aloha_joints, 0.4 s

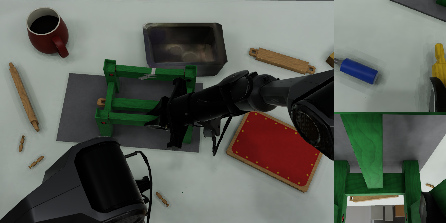R joints 31 143 -77 89 34 45, 335 60 89, 4 70 -71, -100 6 0, 14. L joints -64 142 -39 -81 -42 -8, 227 147 36, 62 24 -75, 35 -93 -1, 13. Camera -23 23 955, 40 1 -92, 2 -100 0
[-1.112, 2.470, -0.684, -1.406, -0.739, -0.131, 0.13, 0.533, 2.491, -1.342, 1.559, 0.591, 0.787, 0.14]

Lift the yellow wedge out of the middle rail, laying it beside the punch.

[-1.126, 2.551, -0.721, -1.368, -0.786, -0.178, 0.00, 0.529, 2.494, -1.342, 1.549, 0.591, 0.795, 0.00]
